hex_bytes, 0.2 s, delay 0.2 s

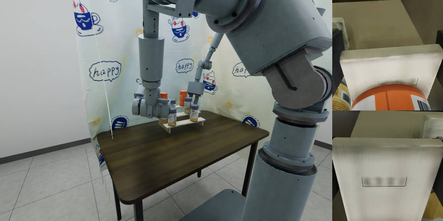R 194 289 1053, -18 97 -15, 47 -5 -88, 57. L -49 292 937, 24 94 26, -44 -13 89, 58. Camera 430, 0 30 95, 100 0 0

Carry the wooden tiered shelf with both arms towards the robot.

8817D67E08098377E792478C81A8357FF8017F5919
